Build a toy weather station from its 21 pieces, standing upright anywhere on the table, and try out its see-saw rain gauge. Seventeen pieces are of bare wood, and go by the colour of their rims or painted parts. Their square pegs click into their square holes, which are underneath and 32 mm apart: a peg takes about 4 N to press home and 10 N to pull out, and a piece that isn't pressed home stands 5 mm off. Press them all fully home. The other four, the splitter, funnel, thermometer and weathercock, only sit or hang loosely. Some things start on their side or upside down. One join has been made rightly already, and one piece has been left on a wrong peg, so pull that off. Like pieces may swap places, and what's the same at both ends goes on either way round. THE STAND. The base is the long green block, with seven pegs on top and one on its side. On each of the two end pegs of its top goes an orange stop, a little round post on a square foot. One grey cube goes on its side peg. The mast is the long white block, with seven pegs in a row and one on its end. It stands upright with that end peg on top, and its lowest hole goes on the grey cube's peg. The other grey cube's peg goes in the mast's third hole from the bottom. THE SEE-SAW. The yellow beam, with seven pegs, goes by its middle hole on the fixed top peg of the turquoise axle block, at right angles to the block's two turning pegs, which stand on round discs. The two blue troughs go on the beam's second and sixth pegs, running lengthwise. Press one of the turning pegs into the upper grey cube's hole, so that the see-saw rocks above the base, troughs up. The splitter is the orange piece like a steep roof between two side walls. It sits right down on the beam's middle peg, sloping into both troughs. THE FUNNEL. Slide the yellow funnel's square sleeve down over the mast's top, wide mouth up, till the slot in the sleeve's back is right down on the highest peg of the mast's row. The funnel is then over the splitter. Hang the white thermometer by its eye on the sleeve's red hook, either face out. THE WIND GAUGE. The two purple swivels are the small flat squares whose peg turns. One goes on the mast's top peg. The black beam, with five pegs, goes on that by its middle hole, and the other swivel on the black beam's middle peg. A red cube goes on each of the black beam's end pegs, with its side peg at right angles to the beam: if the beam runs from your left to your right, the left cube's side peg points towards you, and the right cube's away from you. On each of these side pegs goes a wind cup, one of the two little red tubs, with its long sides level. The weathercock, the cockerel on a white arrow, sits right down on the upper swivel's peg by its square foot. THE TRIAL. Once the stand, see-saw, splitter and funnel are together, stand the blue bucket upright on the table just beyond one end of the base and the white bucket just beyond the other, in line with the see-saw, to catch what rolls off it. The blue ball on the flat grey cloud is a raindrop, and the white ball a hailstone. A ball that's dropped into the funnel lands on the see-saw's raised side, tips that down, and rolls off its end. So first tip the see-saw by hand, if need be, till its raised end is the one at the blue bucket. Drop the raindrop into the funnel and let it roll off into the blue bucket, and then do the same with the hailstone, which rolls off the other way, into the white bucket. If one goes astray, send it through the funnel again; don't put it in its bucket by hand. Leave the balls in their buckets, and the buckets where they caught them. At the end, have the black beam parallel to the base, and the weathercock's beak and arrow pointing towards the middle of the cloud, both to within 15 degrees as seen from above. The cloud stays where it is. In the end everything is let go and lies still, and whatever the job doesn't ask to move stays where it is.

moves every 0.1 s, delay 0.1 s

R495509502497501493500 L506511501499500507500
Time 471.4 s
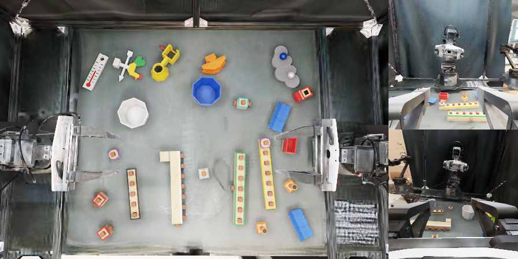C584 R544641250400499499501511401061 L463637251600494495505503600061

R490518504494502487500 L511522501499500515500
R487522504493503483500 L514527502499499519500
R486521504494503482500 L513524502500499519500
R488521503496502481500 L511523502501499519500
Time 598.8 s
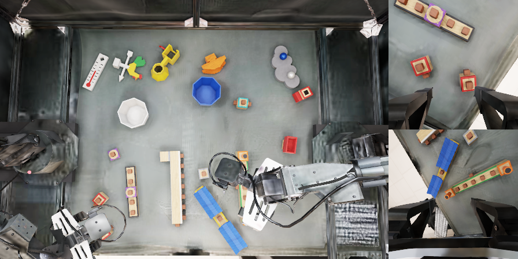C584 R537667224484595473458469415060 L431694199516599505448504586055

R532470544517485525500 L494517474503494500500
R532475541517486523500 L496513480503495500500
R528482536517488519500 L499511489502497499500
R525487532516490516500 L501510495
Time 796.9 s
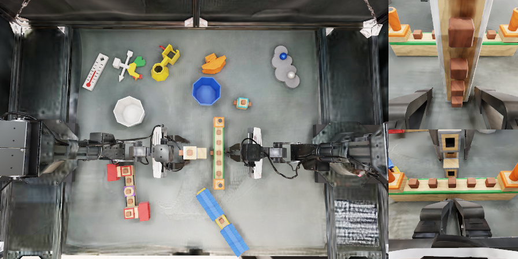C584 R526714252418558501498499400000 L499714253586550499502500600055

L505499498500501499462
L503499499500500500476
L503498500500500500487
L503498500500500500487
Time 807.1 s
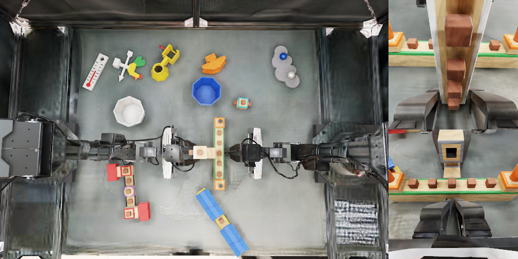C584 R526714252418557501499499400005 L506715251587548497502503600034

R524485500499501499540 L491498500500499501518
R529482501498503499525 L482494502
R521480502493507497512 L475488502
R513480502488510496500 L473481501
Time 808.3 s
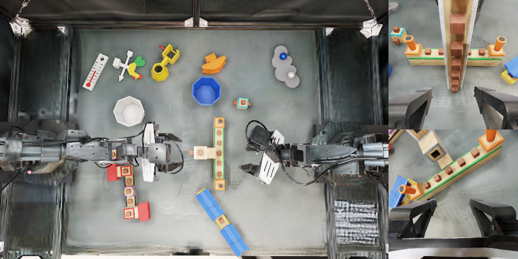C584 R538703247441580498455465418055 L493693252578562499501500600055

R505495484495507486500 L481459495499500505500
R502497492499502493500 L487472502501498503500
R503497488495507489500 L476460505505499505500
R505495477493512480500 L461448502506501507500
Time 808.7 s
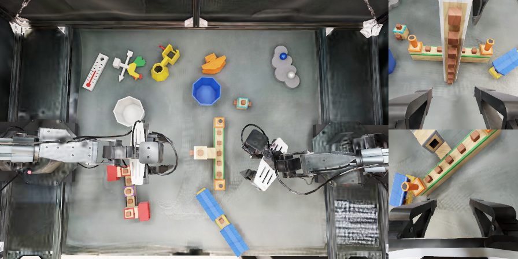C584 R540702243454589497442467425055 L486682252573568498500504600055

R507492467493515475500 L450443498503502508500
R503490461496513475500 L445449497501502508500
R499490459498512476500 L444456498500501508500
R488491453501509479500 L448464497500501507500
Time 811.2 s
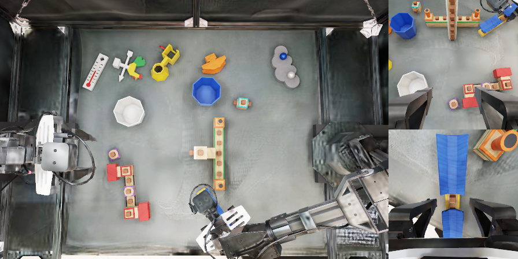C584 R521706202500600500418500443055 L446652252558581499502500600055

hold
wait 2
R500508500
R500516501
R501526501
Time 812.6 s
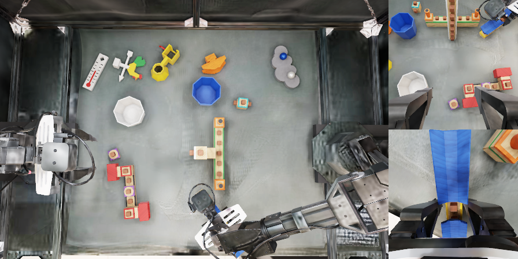C584 R519713201497600498418497443035 L446652252558581499502500600055

R506511504501500497483
R506511503
R505510503
R505510503
R505509503
R505509503
R505509503
R505509503
R505509503
R505509503
R505509503
R505509503
R505509503
R505509503
R501497502500500499490
R497485500500500501490
R499474498
R500463496500501501490
R504452495500505501490
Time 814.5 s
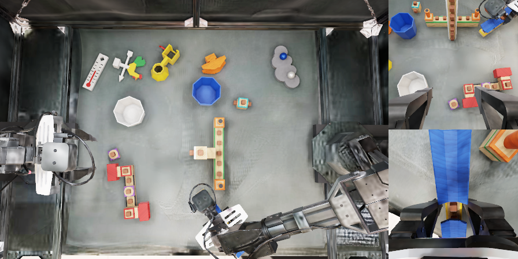C584 R521711201500600499417499444035 L446652252558581499502500600055

R510446494500508500490
R514439501500511500490
R514434508499513501490
R513437523499515502490
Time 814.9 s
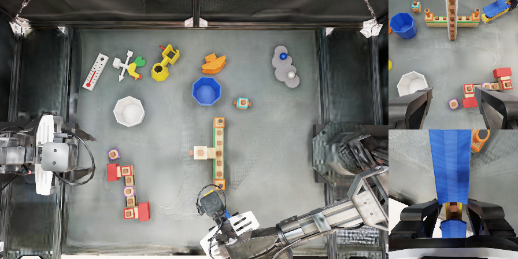C584 R525695201502600500412502453035 L446652252558581499502500600055

R513442535499516502490
R513457553500517502490
R515470565500518501490
R514485573500517500490
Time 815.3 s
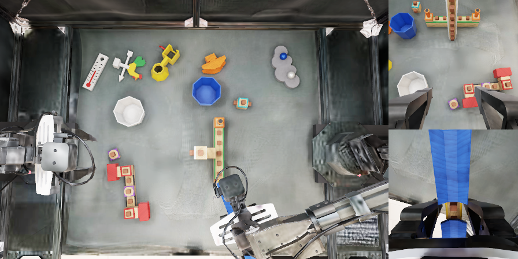C584 R530677214500600499405499470035 L446652252558581499502500600055

R514495575500515500490
R513505574500513500490
R511510573500512500490
R510516572500511499490
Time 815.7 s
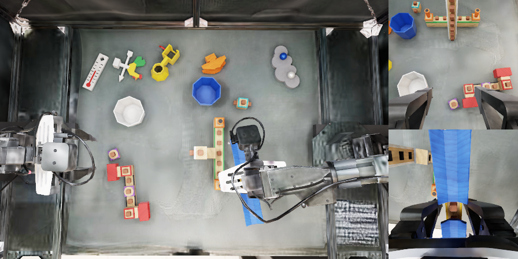C584 R534675240499600499401499488035 L446652252558581499502500600055

R509519571500511500490
R509522570500510500490
R508524570500509500490
R507526565500508499490
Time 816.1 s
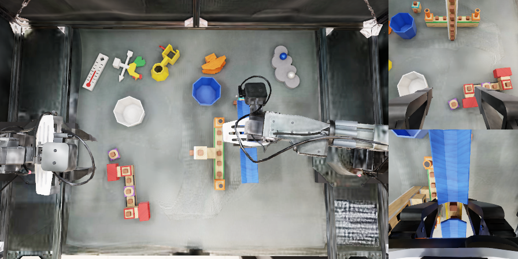C584 R537682265499600500400499500035 L446652252558581499502500600055

R507528560500507499490
R506528551500506499490
R505528544499505499490
R505527530
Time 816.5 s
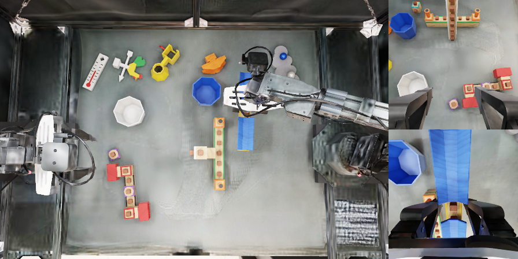C584 R539690285499600500400499508035 L446652252558581499502500600055

R506527520
R505524510
R505520505
R504512502
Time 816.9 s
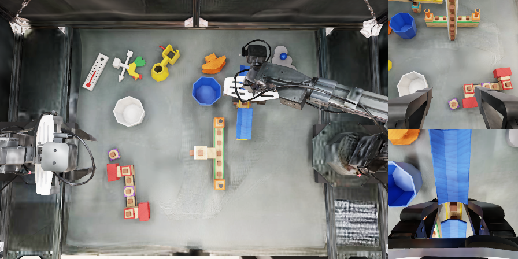C584 R540698292498600500401499510035 L446652252558581499502500600055

R503507501
R503504501
R503503501
R502503502
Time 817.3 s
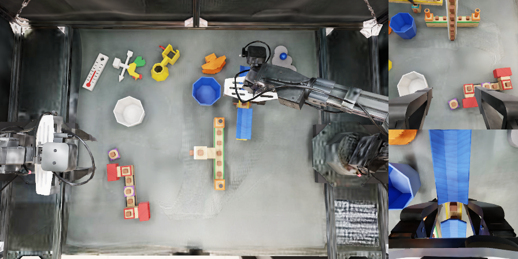C584 R540700292498600500401498510035 L446652252558581499502500600055

R503503501
R502502501
hold
hold
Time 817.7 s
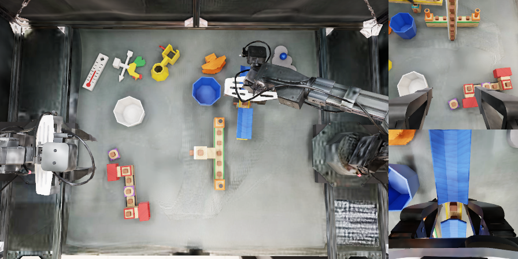C584 R541701292499600499401499510035 L446652252558581499502500600055

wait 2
R501501503500501500490
R502502506500502500490
R502502507500503500490
R502502506
R500502504
R499503502
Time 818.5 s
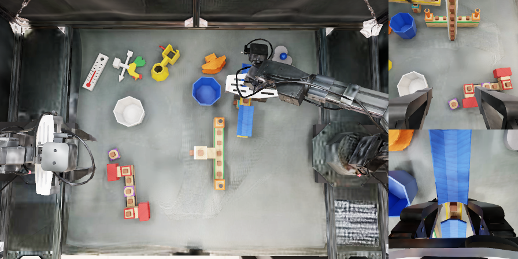C584 R542702294500600499401500513035 L446652252558581499502500600055

R499502501
hold
hold
hold
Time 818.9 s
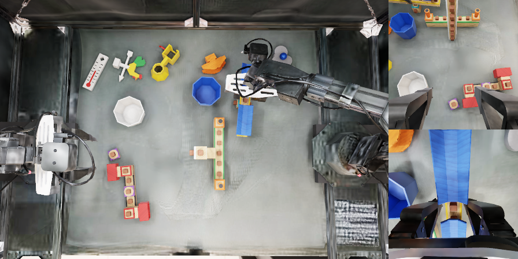C584 R542702295499600499401499513035 L446652252558581499502500600055

R500500499
hold
R500500498
R500501499
R500502499
R500503499
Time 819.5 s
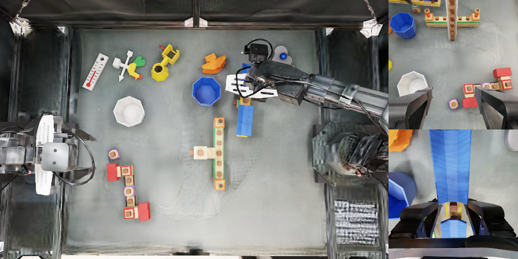C584 R542703295499600499401499513035 L446652252558581499502500600055

R500504499
R500505499
R500505499
R501504498
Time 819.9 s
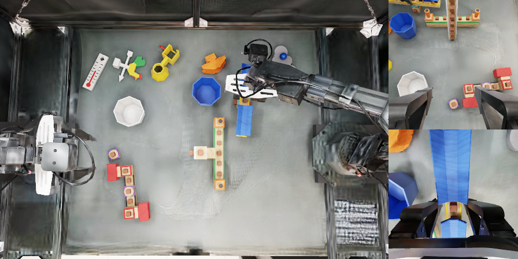C584 R541703295499600499401499513035 L446652252558581499502500600055

hold
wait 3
R502504499500502499490
R504508499501503499490
R506511499501503498490
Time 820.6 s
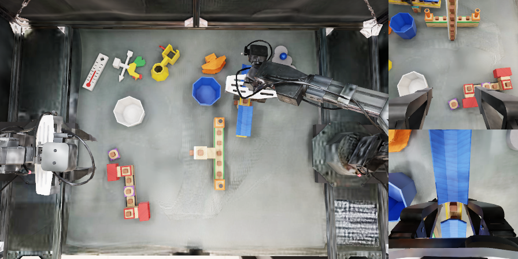C584 R542704295499600499401499514035 L446652252558581499502500600055

R507512499500501497490
R506509498500500497490
R506507498
R506507498499500497490
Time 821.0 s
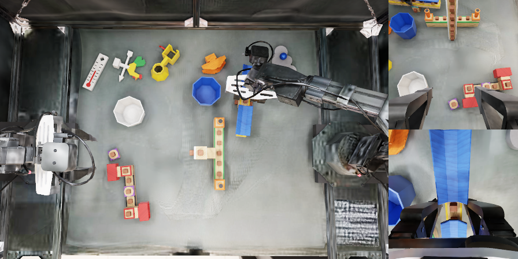C584 R542706295499600501401499516035 L446652252558581499502500600055

R506507497499500497490
R505506498
R501502498499500499490
R497497499500501501490
R498497499
R498498498
R499499499
R499499499
R499499498
R499499499
R499499499
R499499499
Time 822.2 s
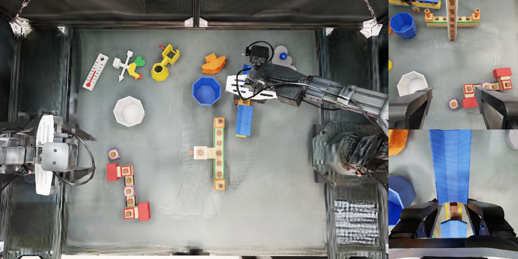C584 R542706295499600501401499517035 L446652252558581499502500600055

R499499499
R499499499
hold
R496489502501500502490
R492478504502500503490
R494472508502499503490
R497470512502499503490
R506480523501497501490
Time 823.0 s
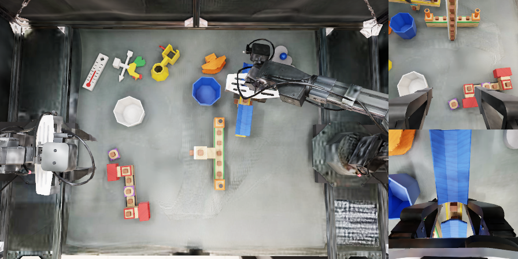C584 R541700295498600501401498516035 L446652252558581499502500600055

R513490533501495499490
R517493542501495499490
R518495544501494499490
R516496542501495500490
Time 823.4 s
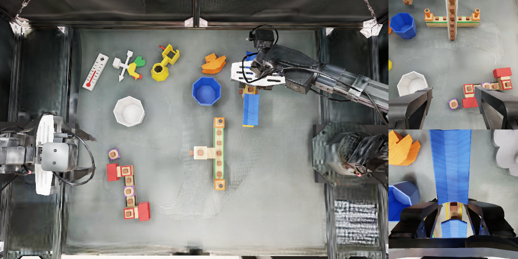C584 R545697304499600501400498509035 L446652252558581499502500600055

R514497539501496500490
R509504529501497500490
R505511521
R502513513
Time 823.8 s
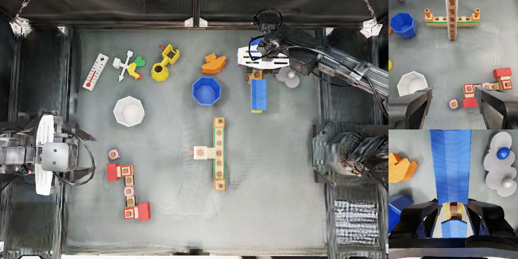C584 R550698314499600501400499504035 L446652252558581499502500600055

R501512509
R502508507
R503505506
R504503504
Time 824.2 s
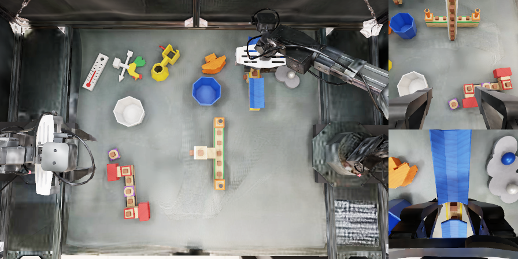C584 R549701315498600502400498503035 L446652252558581499502500600055

R505502504
R504502504
R504502504
R504502504
R503501502
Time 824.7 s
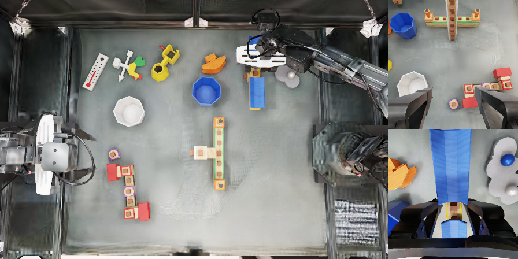C584 R549701316499600502400499503035 L446652252558581499502500600055

hold
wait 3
R500503500
R500506500
R500508501500500501490
